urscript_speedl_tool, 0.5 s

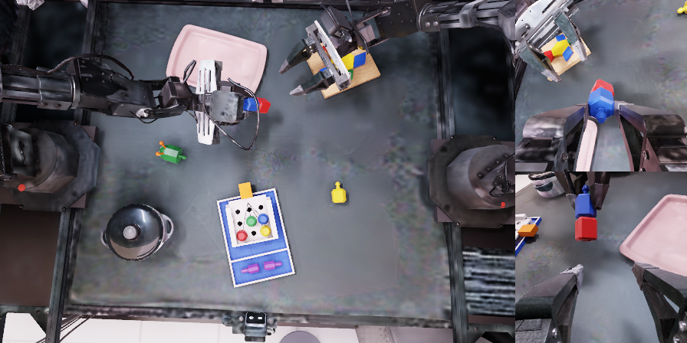R 68 634 297, -87 27 -41, -38 14 91, 50. L -23 614 236, 75 63 19, -7 36 -93, 26. Camera 708, 0 99 15, 100 0 0

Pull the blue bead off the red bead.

speedl(in_tool([0.003, 0.002, 0.009, 0.00, 0.00, 0.00]), a=5) # right
rq_move(68) # right
speedl(in_tool([-0.003, -0.023, 0.029, 0.31, 0.46, -0.32]), a=5) # left
rq_move(198) # left
